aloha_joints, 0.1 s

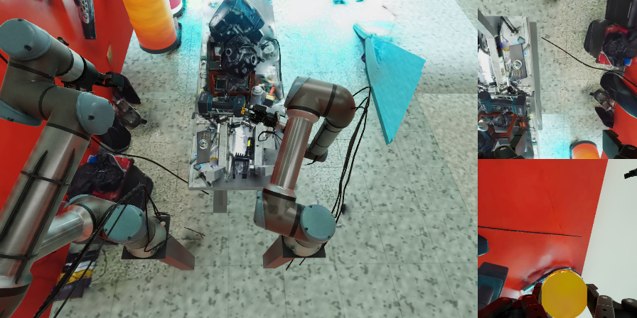R joints 72 -24 109 -175 13 -3, 620 -91 220, 31 92 23, -13 -20 97, 54. L joints 73 -126 113 -103 -82 -16, 376 364 616, 46 0 -89, -1 100 -1, 87. Camera -189 -34 1203, 47 -2 -88, -1 -100 2
[1.273, -2.198, 1.965, -1.805, -1.439, -0.275, 1.00, 1.248, -0.423, 1.902, -3.049, 0.228, -0.053, 0.61]

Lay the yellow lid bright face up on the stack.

[1.273, -2.198, 1.965, -1.805, -1.439, -0.275, 1.00, 1.297, -0.355, 1.828, -3.052, 0.366, 0.014, 0.15]
